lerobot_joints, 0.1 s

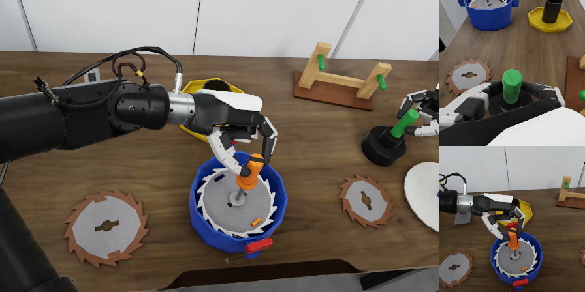R joints -37 -63 43 34 28 -19 32, 473 -387 117, -5 82 -57, 100 6 0, 24, tips -5 120 182, -4 162 178, -14 122 115, -33 124 111, -52 127 109. L joints -70 45 -93 0 -41 -26 -11, 348 5 209, -70 -40 -59, 43 -90 9, 24, tips 9 122 179, 8 164 176, 17 124 114, 36 124 110, 55 128 108. Camera 84 181 724, 50 -20 -84, -16 -98 14
{"right_j1.pos": -37.0, "right_j2.pos": -62.7, "right_j3.pos": 42.7, "right_j4.pos": 34.4, "right_j5.pos": 28.0, "right_j6.pos": -18.7, "right_j7.pos": 31.7, "right_grip.pos": 22, "right_thumb_x.pos": -5.3, "right_thumb_y.pos": 120.4, "right_thumb_z.pos": 181.9, "right_index_x.pos": -4.5, "right_index_y.pos": 162.5, "right_index_z.pos": 177.6, "right_middle_x.pos": -14.1, "right_middle_y.pos": 122.1, "right_middle_z.pos": 114.7, "right_ring_x.pos": -33.3, "right_ring_y.pos": 123.9, "right_ring_z.pos": 111.1, "right_little_x.pos": -52.1, "right_little_y.pos": 127.3, "right_little_z.pos": 108.7, "left_j1.pos": -69.7, "left_j2.pos": 45.3, "left_j3.pos": -92.6, "left_j4.pos": 0.5, "left_j5.pos": -40.7, "left_j6.pos": -25.7, "left_j7.pos": -11.2, "left_grip.pos": 23, "left_thumb_x.pos": 9.3, "left_thumb_y.pos": 121.6, "left_thumb_z.pos": 179.1, "left_index_x.pos": 7.5, "left_index_y.pos": 164.1, "left_index_z.pos": 175.8, "left_middle_x.pos": 17.2, "left_middle_y.pos": 123.7, "left_middle_z.pos": 114.4, "left_ring_x.pos": 35.6, "left_ring_y.pos": 124.1, "left_ring_z.pos": 110.2, "left_little_x.pos": 55.0, "left_little_y.pos": 127.9, "left_little_z.pos": 108.0}

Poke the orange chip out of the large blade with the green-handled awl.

{"right_j1.pos": -37.0, "right_j2.pos": -62.7, "right_j3.pos": 42.7, "right_j4.pos": 34.4, "right_j5.pos": 28.0, "right_j6.pos": -18.7, "right_j7.pos": 31.7, "right_grip.pos": 0, "right_thumb_x.pos": -5.3, "right_thumb_y.pos": 120.2, "right_thumb_z.pos": 182.0, "right_index_x.pos": -4.5, "right_index_y.pos": 162.4, "right_index_z.pos": 177.6, "right_middle_x.pos": -14.1, "right_middle_y.pos": 122.1, "right_middle_z.pos": 114.7, "right_ring_x.pos": -33.3, "right_ring_y.pos": 123.9, "right_ring_z.pos": 111.1, "right_little_x.pos": -52.1, "right_little_y.pos": 127.3, "right_little_z.pos": 108.7, "left_j1.pos": -61.9, "left_j2.pos": 41.9, "left_j3.pos": -78.1, "left_j4.pos": 6.9, "left_j5.pos": -38.6, "left_j6.pos": -25.8, "left_j7.pos": -24.7, "left_grip.pos": 0, "left_thumb_x.pos": 9.3, "left_thumb_y.pos": 121.4, "left_thumb_z.pos": 179.1, "left_index_x.pos": 7.5, "left_index_y.pos": 164.1, "left_index_z.pos": 175.8, "left_middle_x.pos": 17.2, "left_middle_y.pos": 123.7, "left_middle_z.pos": 114.4, "left_ring_x.pos": 35.6, "left_ring_y.pos": 124.1, "left_ring_z.pos": 110.2, "left_little_x.pos": 55.0, "left_little_y.pos": 127.9, "left_little_z.pos": 108.0}
